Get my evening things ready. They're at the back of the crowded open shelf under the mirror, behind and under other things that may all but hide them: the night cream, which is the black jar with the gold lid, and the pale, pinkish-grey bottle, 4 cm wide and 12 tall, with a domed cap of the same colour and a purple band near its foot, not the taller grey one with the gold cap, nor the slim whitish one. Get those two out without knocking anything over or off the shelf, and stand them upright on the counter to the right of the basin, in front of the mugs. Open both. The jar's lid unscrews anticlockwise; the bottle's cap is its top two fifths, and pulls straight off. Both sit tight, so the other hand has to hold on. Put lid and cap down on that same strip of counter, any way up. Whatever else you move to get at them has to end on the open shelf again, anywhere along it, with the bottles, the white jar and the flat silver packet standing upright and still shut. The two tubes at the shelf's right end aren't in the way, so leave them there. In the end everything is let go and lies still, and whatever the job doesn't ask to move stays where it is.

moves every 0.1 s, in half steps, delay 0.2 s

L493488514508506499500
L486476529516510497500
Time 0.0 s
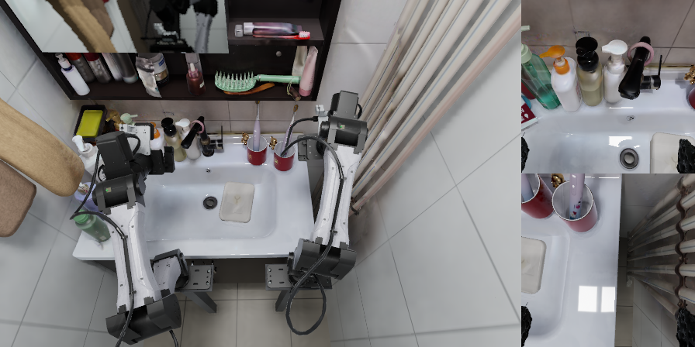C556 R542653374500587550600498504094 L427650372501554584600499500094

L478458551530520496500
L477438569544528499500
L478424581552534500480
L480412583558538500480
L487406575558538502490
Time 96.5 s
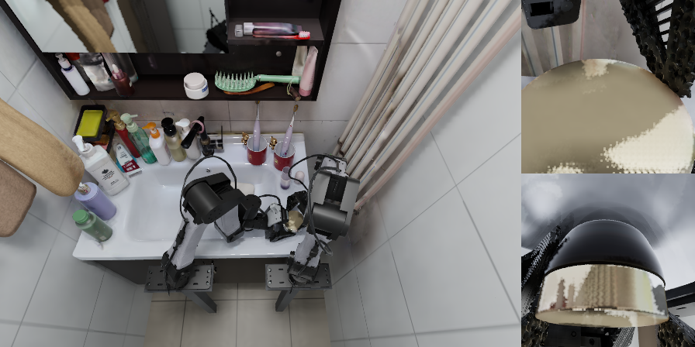C556 R529714347454583468556499417072 L532724348595531504504500400072

R498488496498486504490 L498504494
R498482496498488504490 L498504494
R498474496498490504490 L498504494
R498472496498494504490 L498504494
R498468496498500504490 L498506494
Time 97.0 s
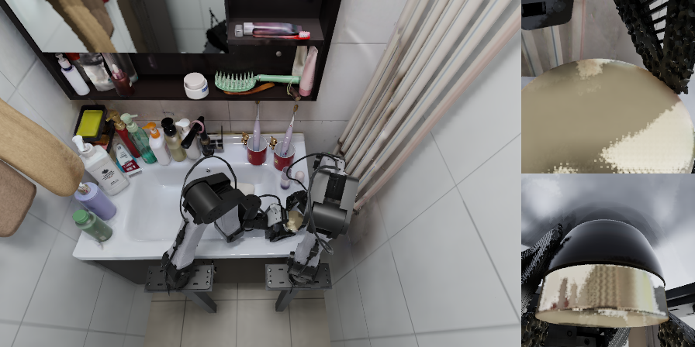C556 R529714347456583467560500420072 L532723348595531504504500400072

R498464498498508504490 L496506496
R498458498498516504490 L496506496
R496454498498522504490 L496508496494500502490
R496450500500526504490 L496508496494500502490
R496458500500520504490 L496508496494498502490
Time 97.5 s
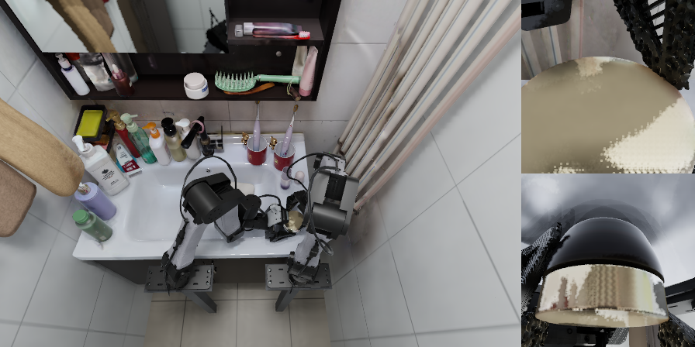C556 R529713346455583467558499419072 L532723348595530503503502400072

R496466500498512502490 L496508496494498502490
R496472500498508502490 L496508496494498502490
R496474500498506504490 L496508498494498502490
R496474500 L496508498494498502490
R496474500 L496508496492498503490
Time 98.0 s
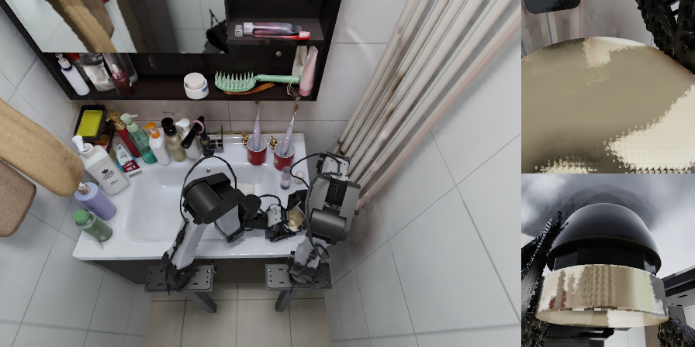C556 R529711346453583471551499414072 L532723348595530503503502400072

R496476500 L496508496492498503490
R496482498 L496508496492498503490
R494488496 L496508496492498503490
R494494498 L496508498492498503490
L496508496492498503490
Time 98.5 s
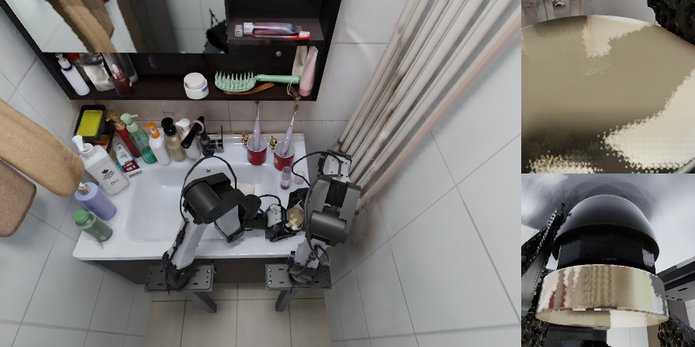C556 R529708347452583471550499413072 L532723348595530503503502400072

L496508496492498503490
L496508496492498501490
L496508496494498502490
L496508496492498503490
R503502510502508498490 L498504498492498503490
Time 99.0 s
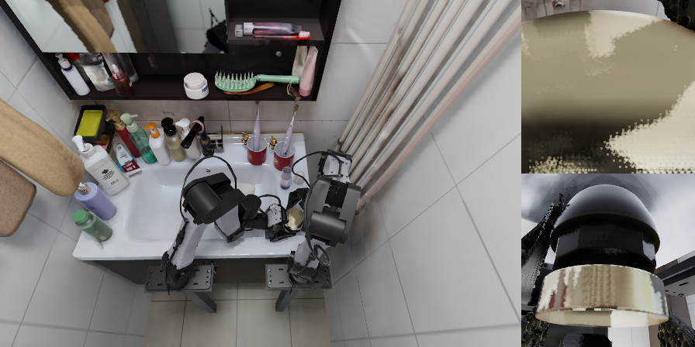C556 R528707346450582471549499413072 L532723348595530503503502400072

R505502520502516498490 L500502500492498503490
R508502535502530498490 L500502500492498503522
R511504547502540498490 L500502500492498503522
R512508557502548498490 L500502500492498503520
R514510565504552498490 L498508498490498505500
R513512567504552498490 L478500497490498505500
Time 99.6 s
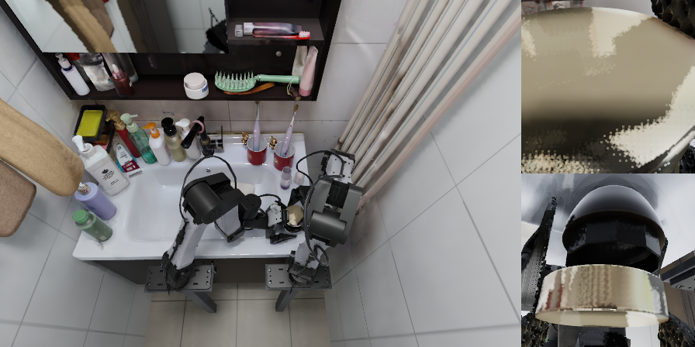C556 R529706350447582477537498407072 L533722348596529503503503400092

R515512571504554498490 L458492497490498505500
R515512571504554498490 L438486494488498505500
R517512573504556498490 L428476495488498503500
R517510569504552498490 L432464499488498497500
R517510567506546496490 L436450502490500493500
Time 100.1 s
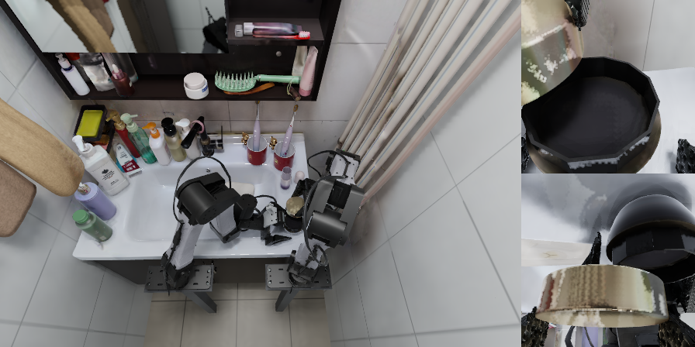C556 R531706359442582494506497400072 L527723347594533503502503400093

R516514561506538496490 L438446500493500491500
R514518555508530497490 L438448498492502493500
R516536557508520497490 L440456492490502493500
R514550559508514499490 L446462492488502495500
R511552549506508498490 L463474487486502495500
